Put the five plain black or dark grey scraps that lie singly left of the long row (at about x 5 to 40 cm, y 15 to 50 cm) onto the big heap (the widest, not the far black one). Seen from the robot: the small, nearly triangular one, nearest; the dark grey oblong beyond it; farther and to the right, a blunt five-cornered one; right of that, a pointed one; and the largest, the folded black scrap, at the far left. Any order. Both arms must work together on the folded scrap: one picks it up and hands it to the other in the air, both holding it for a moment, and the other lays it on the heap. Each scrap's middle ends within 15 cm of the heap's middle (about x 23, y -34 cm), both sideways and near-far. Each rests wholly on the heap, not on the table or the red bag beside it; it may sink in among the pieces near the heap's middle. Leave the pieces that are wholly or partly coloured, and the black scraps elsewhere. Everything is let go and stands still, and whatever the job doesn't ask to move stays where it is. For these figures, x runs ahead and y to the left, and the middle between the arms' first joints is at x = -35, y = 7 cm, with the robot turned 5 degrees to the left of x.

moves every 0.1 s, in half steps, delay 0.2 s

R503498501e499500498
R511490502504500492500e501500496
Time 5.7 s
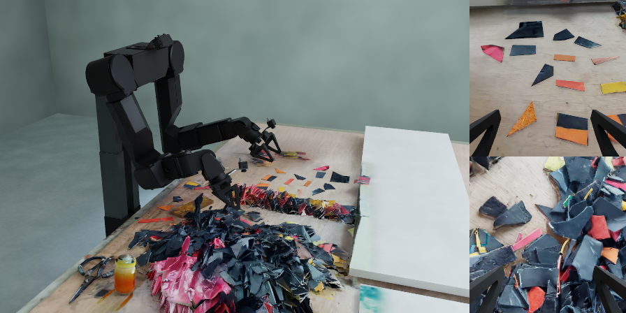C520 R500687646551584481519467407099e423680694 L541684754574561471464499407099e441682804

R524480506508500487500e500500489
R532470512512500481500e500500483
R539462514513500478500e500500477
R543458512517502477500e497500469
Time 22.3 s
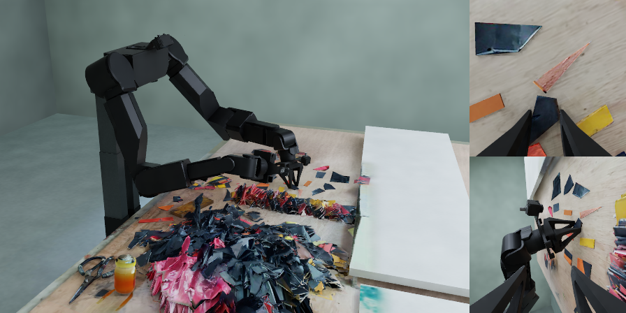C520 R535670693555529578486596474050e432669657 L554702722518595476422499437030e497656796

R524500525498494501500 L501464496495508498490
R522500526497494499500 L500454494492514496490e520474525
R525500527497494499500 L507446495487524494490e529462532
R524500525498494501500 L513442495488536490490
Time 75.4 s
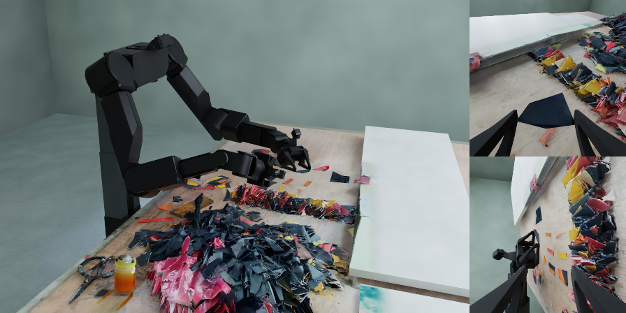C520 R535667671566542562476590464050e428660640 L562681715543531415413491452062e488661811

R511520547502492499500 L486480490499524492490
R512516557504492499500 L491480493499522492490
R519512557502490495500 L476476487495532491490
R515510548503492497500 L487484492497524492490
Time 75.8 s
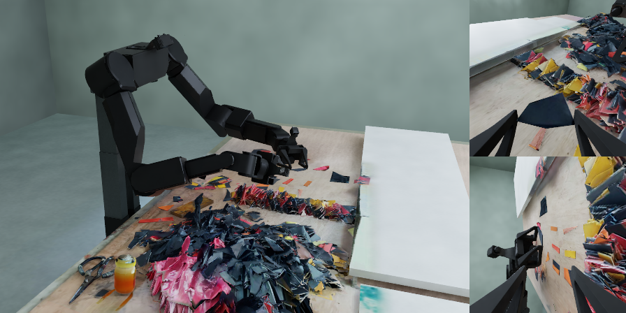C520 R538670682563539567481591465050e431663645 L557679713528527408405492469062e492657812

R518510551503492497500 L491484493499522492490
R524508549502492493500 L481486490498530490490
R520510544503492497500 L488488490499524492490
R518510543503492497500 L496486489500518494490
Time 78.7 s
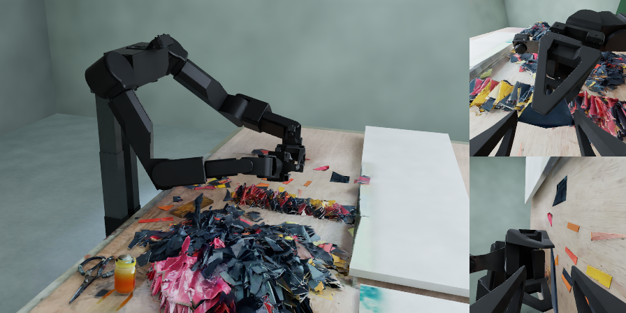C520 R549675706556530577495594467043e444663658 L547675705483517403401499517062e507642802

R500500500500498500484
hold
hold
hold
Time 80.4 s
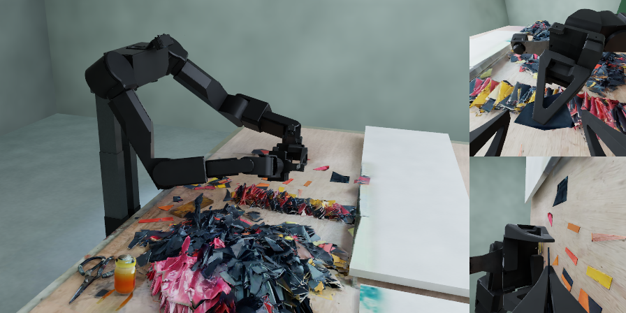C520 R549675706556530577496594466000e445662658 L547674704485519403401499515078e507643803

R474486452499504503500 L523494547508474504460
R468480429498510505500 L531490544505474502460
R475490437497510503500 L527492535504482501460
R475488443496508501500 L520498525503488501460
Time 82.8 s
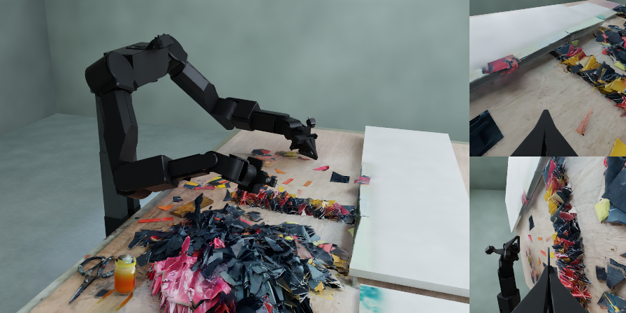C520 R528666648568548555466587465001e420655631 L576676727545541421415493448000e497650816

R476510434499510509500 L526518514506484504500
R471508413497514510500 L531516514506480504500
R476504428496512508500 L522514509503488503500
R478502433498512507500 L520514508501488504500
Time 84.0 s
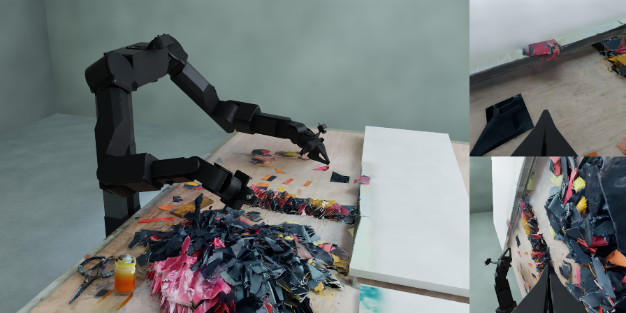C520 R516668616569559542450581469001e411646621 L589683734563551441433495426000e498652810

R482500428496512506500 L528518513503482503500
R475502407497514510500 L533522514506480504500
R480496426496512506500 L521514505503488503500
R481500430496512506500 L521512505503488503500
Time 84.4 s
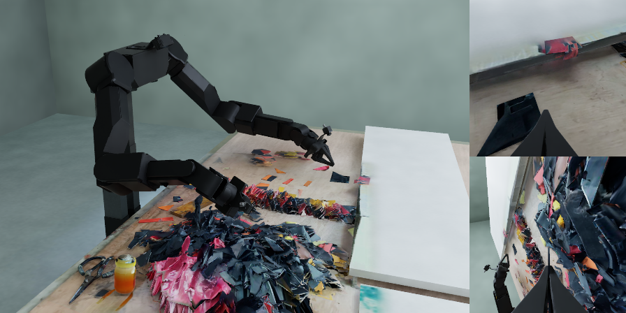C520 R513669604569562537445578471001e410643618 L593686736567554449441497419000e499652807

R477510432496512508500 L526520512506484504500
R472512412497516510500 L529526509506482504500
R477504432496512506500 L518518504503488503500
R479510437498508505500 L514522503503492503500
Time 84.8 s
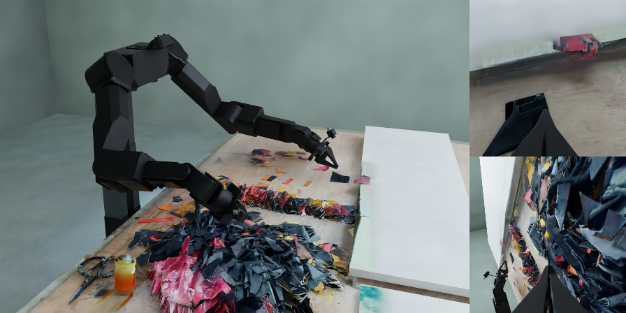C520 R510671593569566531440575473001e410639616 L597689738571556457449499414000e500651803

R481518441498506505500 L515526507503492503500
R479520435500508506500 L515528507503492503500
R480514444499508504500 L512522504503494503500
R482510449499508504500 L510518503503494503500
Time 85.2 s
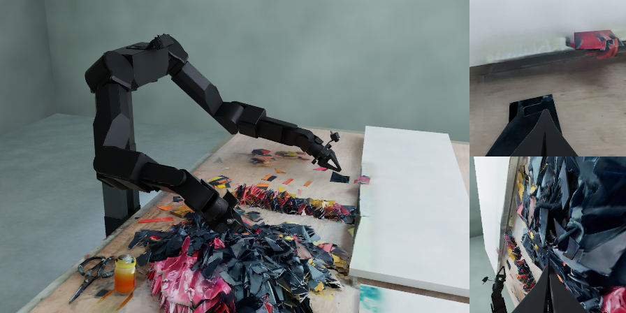C520 R508673583568568528438574474001e411636614 L600693739573558463455499411000e502650799

R485504465499506503500 L508510504
R488506472 L504508501
R489508476 L504508499
R489512476 L504512501
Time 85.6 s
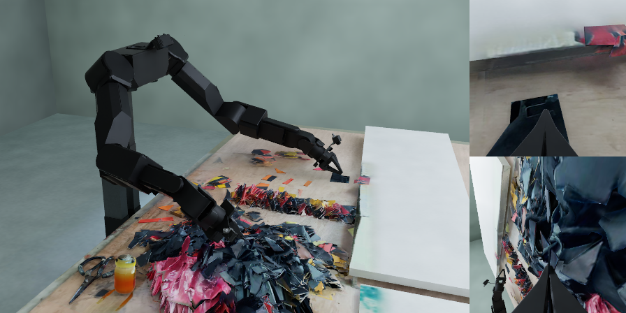C520 R506676577568568527436573476001e413634614 L602695740573559465457500410000e503650797

R491510480 L504510499
R494510483 L504510499
R495510485 L504508499
R496508484 L503508497
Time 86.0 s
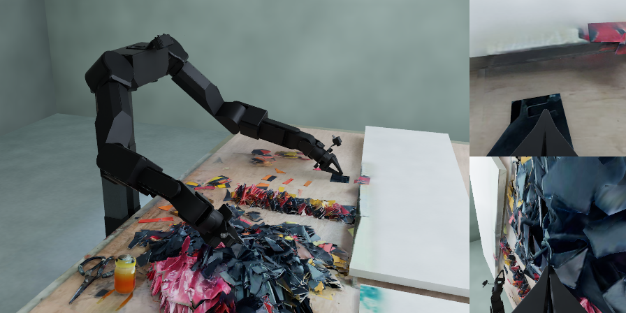C520 R505678574568568526436573476001e414633613 L602697740573559466458499409000e503649796

R495504487 L501504497
R499500492 L501504496
R501498496 L501502497
R501498497 L501502497
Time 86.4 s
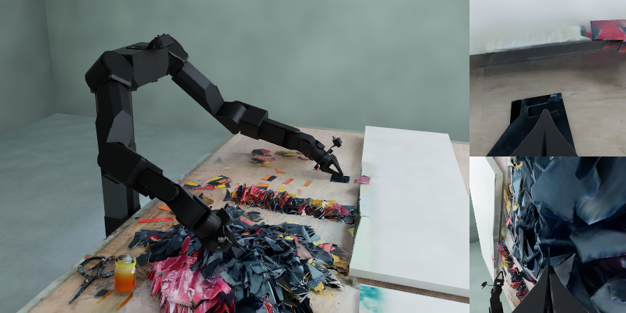C520 R504680572568569525435573476001e415633613 L602698740573559466458499409000e503649796

R501498497
R501496497e502488495
R501498497e502488495
R498498494
R495498491
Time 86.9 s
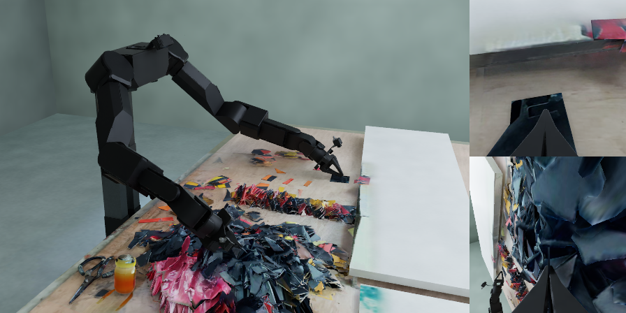C520 R504680573568569525435572476001e415632613 L602698740573559466458500409000e503649796

R495496493
R497496497
R497498497
hold
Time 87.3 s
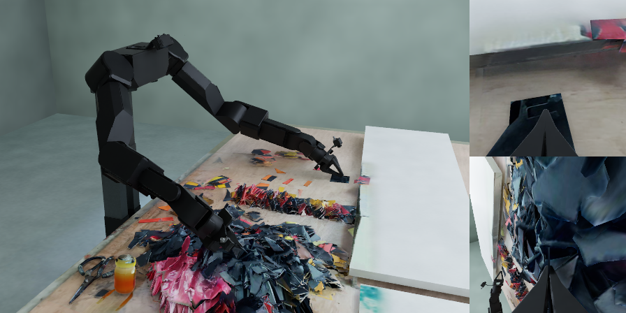C520 R504680573568569525435572476001e415632613 L603698740573559466458500409000e504649795

hold
hold
hold
hold
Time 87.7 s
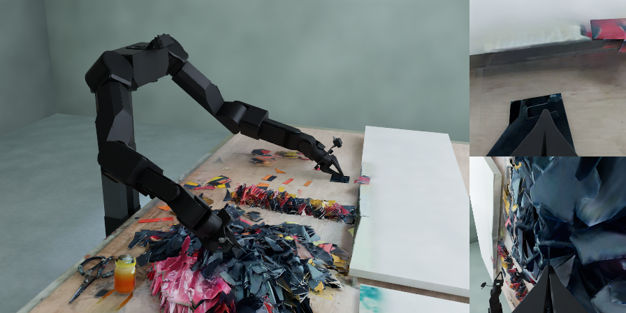C520 R504680572568569525435572476001e415631613 L603698740573559466458500409000e504649795

R500502500500500500514 L495504498
R500502500500500500514 L489508498499502498500
R500500500500500500512 L488514496
L492516501
R494492500500500500516 L490524502
R487486498500500500516 L490524502
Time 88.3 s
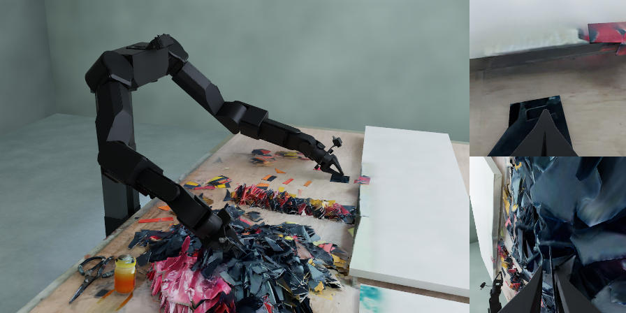C520 R504680572568569525435572476014e415631612 L603697739574557465458500409000e503649795

R477470502498498501531 L489528504
R469464509498498501523 L489526506
R473456531499496496513 L488528507
R479450552501494496500 L485532505
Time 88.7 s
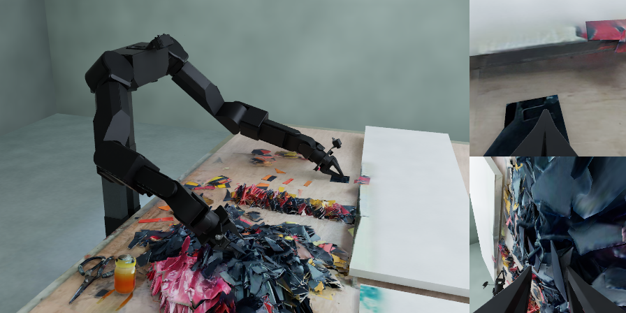C520 R502678572567570525434571477037e413631612 L603698739574557465457500410000e503649795

R490466544499492496500 L485530505
R501470549497490492500 L483532506
R500470559503492490500 L483530506
R494482549500492494500e468504501 L483530506
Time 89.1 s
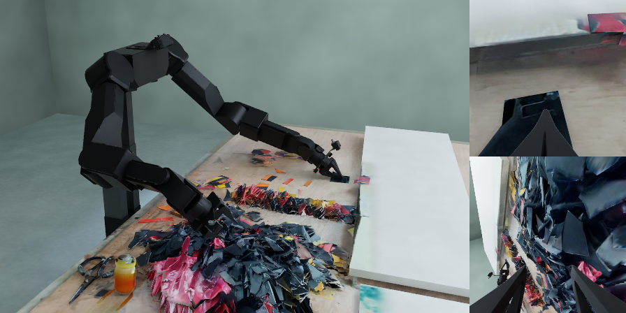C520 R497670579568568527436573477050e402632611 L602700739574557465457500410000e503650795

R499484551500492494500e474504503 L477530506502500506500
R498480558501492496500 L470528505502500506500
R499490551501492496500 L470530505
R505490556502492493500 L462530507
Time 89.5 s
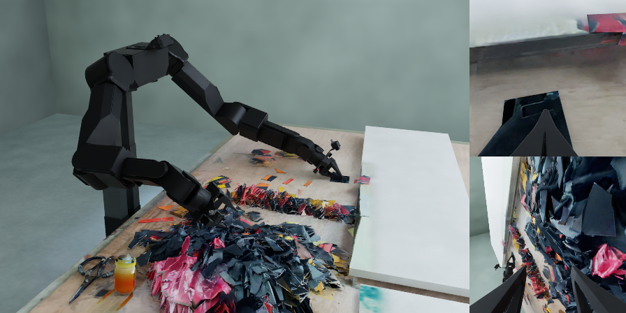C520 R497666588570565531440576476050e397634612 L602700739575556465457500410000e503650795

R509484565505492492500 L456528514
R506490557502490495500 L460532512
R510494562504490492500 L462528518
R513494572505492492500 L459528521502498506500
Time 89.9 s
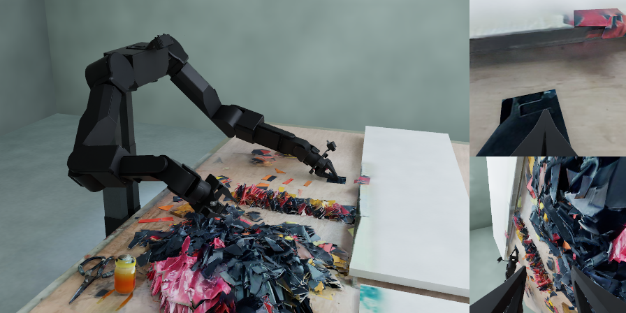C520 R497664598570562535443578475050e394636613 L597700737575556464456500410000e499654797

R510500562506492494500 L461532522
R513498565506490494500 L462530524502498506500
R514494567505492492500 L458530530504498505500
R511496560504492492500 L463530526
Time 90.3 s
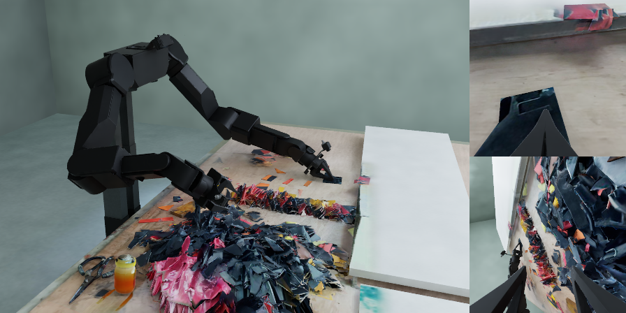C520 R499663607571559539447581474050e393639615 L593700736574556463456500410000e496657799

R511500566506492494500 L464530530502498506500
R513498570506492494500 L461530533503496508500
R511498560506492494500 L465530534502498506500
R513500565506492494500 L466530536504498505500
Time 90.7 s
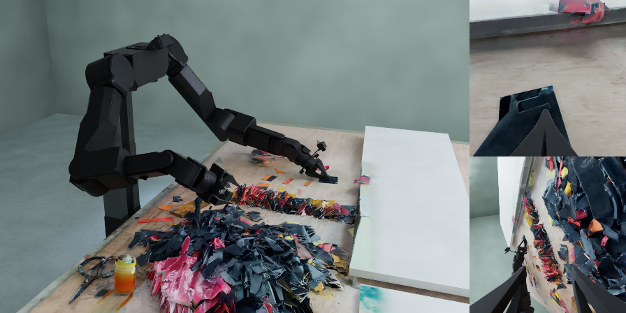C520 R501662617572555543451583474050e393642617 L588700737574556463456500410000e493659802

R514502567506492494500 L462530541504498505500
R512500562506492494500 L467530538504498505500
R512500564506492494500 L472530535505496507500
R514502569506492494500 L474530533503496508500
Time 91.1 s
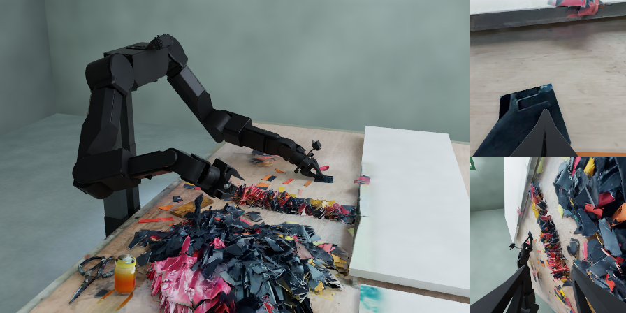C520 R504660627572551547456586474050e395646620 L584700739574555462455500411000e489662806

R512504562506492494500 L477530532502498506500
R513506570507490495500 L483522530504498505500
R513506572506492494500 L487514528505496507500
R512502562504492494500 L488514526502498506500
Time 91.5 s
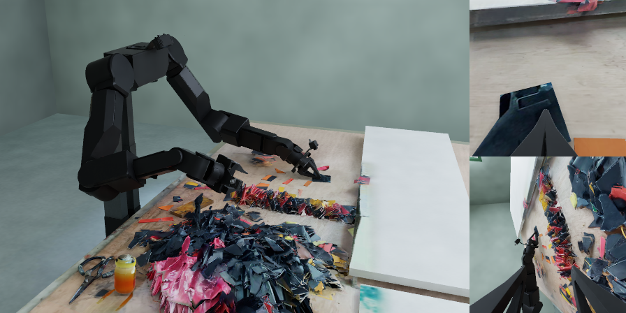C520 R507660637572546551461589475050e397650623 L581700740574556463455500411000e487663808

R514506567506490494500 L489498523
R516506569506492494500 L494484524
R515504558505492496500 L496488523
R514504567507490495500 L504480518503498508500
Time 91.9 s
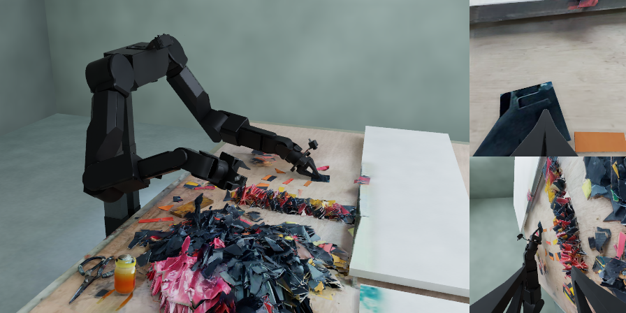C520 R509660647572542555465591476050e400654626 L580700742573558464455500411000e487662809

R519502565504492492500e526532535 L509476514507500514500
R517498553504494492500e522530532 L514474514505498507500
R521498569508492493500 L529472511507500512540
R522500567505492492500 L526486508512504528540
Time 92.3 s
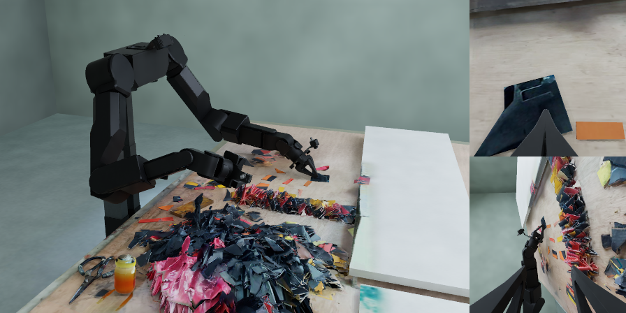C520 R512661655571540558468592476050e403657629 L579700743568565466455500411000e487662809

R516500551504492494500 L529484509508500516540
R522502560506492494500 L533490509511500517540
R528502554504494492500 L520512508515502529540
R527500550504494494500 L519518512511500524540
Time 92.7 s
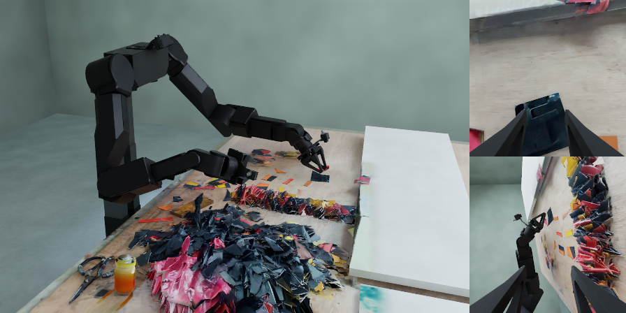C520 R515662668569534564474594478050e408662635 L585693743559574469453500412049e496655806

R526500544505494496500 L521502499505500515527
R525502529502498495500 L511516500509500518513
R526502531503498497500 L509522501509500520500
R521504535505496496500 L509514501506500517500
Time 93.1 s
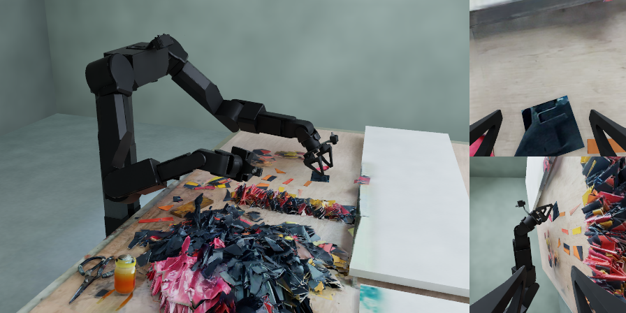C520 R518662675567530568478595479050e411664639 L588695744549583474452501412096e502649803

R519500523 L508510505504500511500
R519502517 L502512506503500509500
R518500515501498497500 L497514503502500510500
R519498517 L497514499502500510500
